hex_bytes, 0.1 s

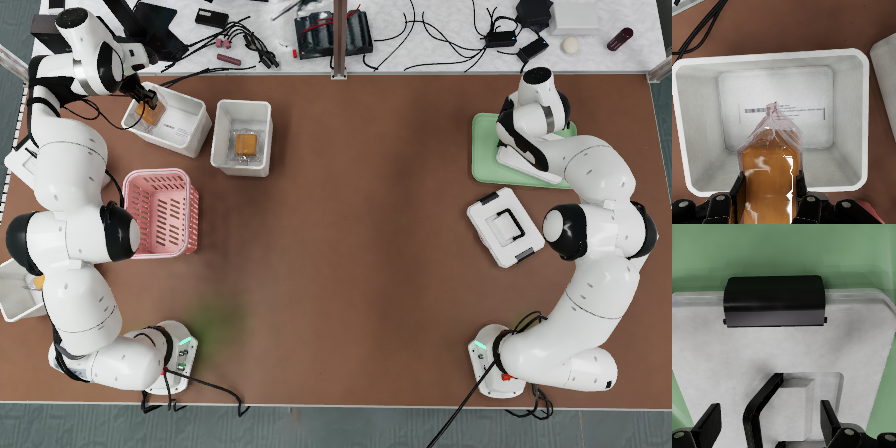R 679 1244 532, 37 92 -16, 40 -1 92, 77. L -574 1065 586, -1 100 -2, 92 0 -40, 39. Camera 1302, 0 98 19, 100 0 0

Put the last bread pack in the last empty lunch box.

7FD8027FB8008008002288037FF8B97FD7F780C8EB
